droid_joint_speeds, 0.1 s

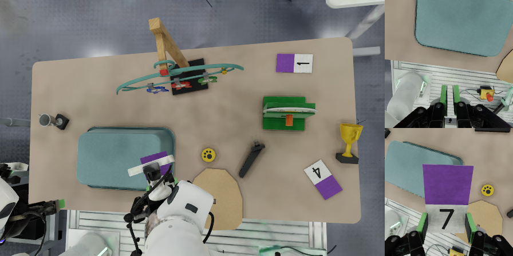R joints 44 -27 0 -132 7 130 27, 358 -32 293, 25 38 -89, 30 -91 -30, 61. L joints -50 -40 16 -129 7 91 -48, 304 238 308, -4 -3 -100, 22 -98 3, 12. Camera 467 -210 860, 5 19 -98, 1 -98 -19

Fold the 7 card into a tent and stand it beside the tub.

[-0.06, 0.30, 0.36, 0.18, -0.36, 0.22, 0.31, 0.76, 0.09, 0.11, 0.11, 0.17, -0.25, -0.21, -0.13, 0.86]
